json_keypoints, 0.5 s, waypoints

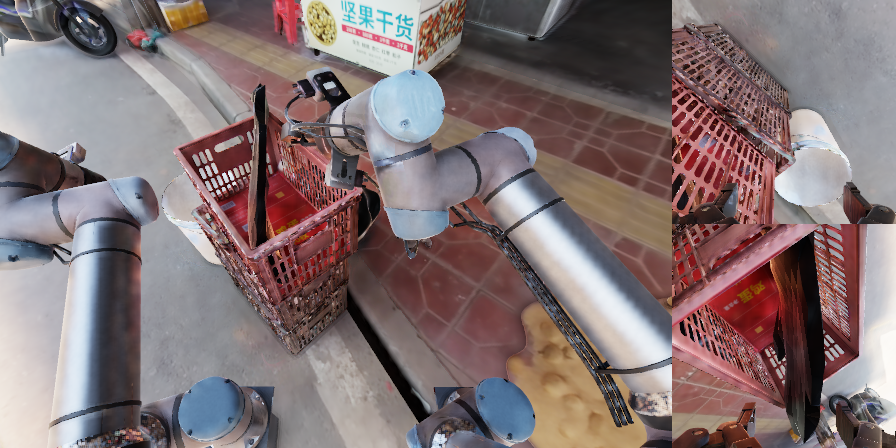R 395 96 757, 62 47 -63, -22 87 44, 70. L 374 513 609, 49 -3 -87, 4 100 -1, 87. Camera -112 32 1137, 63 2 -78, 1 -100 -2
{"right": {"points": [320.4, 39.5, 831.9, 405.1, 56.5, 737.4, 385.5, 134.9, 776.5]}, "left": {"points": [315.0, 516.4, 713.6, 375.6, 566.7, 608.3, 371.7, 459.4, 609.5]}}

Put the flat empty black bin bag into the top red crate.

{"right": {"points": [317.3, 36.6, 836.9, 402.2, 53.8, 742.4, 382.1, 132.4, 781.7]}}
